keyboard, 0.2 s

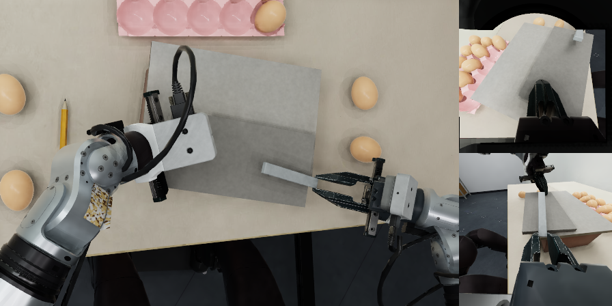R 323 612 -39, -92 33 22, 25 4 97, 14. L 146 608 25, 77 60 22, 26 3 -97, 0. Camera 699, 30 95 1, 95 -30 0

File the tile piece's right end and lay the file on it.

R> d1 w10 x14
